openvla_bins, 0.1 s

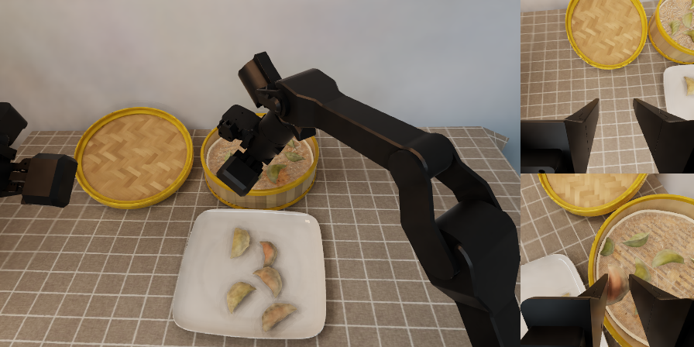R -30 -14 631, -40 40 82, 50 -66 56, 22. L -315 22 454, 8 24 97, 99 6 -10, 41. Camera 545, -3 -69 -72

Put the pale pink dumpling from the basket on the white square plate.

124 144 114 127 128 127 34 128 128 128 128 128 128 120
